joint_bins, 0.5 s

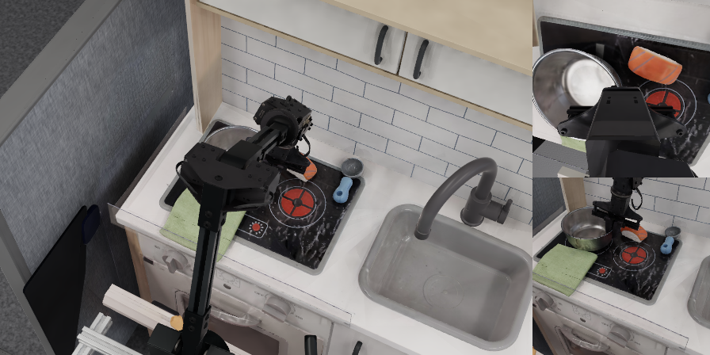R joints 5 24 12 16 55 -15, 348 72 104, -4 20 -98, 18 -96 -20, 6. Camera -312 -254 1190, 49 25 -83, 47 -88 2

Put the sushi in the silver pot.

128 128 128 128 128 127 155
